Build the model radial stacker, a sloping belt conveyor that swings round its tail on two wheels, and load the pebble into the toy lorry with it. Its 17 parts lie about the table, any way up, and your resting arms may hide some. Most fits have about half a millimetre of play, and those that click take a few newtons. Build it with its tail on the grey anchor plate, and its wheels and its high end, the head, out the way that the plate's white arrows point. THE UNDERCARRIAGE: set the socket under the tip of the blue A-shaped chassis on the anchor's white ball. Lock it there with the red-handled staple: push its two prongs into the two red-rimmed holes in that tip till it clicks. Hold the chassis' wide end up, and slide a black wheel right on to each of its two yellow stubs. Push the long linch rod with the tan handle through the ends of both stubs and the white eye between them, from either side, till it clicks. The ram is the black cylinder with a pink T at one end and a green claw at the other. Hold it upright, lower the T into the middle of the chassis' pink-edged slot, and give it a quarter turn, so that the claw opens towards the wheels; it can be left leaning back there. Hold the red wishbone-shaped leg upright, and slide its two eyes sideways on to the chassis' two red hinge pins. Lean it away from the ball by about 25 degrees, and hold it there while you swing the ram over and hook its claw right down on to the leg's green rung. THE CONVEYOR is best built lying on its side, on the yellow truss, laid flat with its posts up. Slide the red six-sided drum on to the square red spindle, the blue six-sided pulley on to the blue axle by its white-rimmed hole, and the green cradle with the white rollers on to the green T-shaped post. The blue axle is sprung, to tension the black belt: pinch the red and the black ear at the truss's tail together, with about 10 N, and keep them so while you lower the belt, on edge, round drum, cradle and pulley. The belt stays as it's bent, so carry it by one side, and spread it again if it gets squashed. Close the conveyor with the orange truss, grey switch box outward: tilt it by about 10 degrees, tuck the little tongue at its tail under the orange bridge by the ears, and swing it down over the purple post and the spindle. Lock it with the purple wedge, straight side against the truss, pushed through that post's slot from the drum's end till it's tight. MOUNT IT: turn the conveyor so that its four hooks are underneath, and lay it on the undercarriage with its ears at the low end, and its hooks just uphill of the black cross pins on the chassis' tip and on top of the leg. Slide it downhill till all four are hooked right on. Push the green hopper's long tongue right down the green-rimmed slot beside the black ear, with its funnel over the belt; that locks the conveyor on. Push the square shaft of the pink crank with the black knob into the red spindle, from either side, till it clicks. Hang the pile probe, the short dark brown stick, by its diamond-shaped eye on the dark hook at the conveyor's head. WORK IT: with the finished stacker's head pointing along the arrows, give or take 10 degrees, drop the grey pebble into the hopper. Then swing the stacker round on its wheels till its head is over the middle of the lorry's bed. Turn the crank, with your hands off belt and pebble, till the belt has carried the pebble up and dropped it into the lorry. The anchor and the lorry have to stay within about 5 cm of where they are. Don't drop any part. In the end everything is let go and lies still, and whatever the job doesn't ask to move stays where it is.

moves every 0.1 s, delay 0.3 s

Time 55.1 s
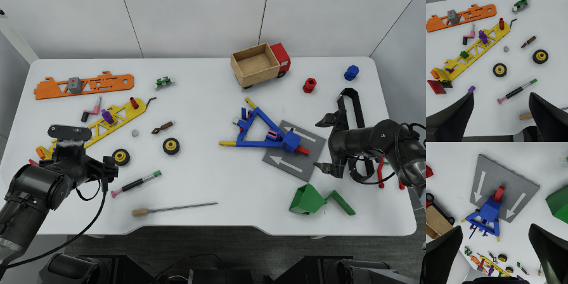C566 R563675325470588536492536407090 L429660309498586550599509488075

R501476483513482486500 L500512511492520516500
R501477483513481486500 L501512512492520516500
R502478482513482486500 L501512512492520515500
R503478482514482485500 L501513511492519515500
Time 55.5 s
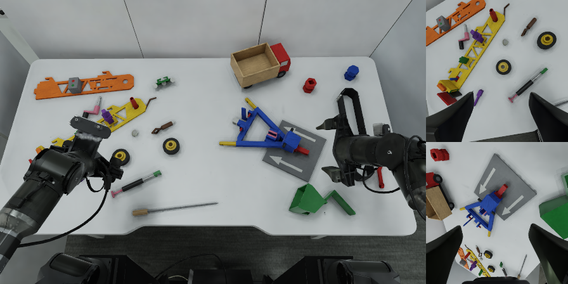C566 R563668319473587542516547413090 L428665312492590543591524467075

R504479482514483485500 L501513510492520514500
R504479482514483484500 L501513510492520514500
R505480482514483484500 L501513511492520514500
R506480481514484483500 L502513511492520514500
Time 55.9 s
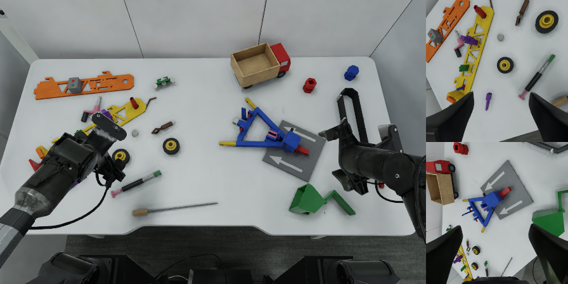C566 R563661313478583550538555426090 L428669316486592537577533446075

R507481481514485483500 L502513511491520514500
R508482481514485483500 L502514511491520514500
R509483481514486482500 L502514510491520513500
R509483481514486482500 L502515509490521513500
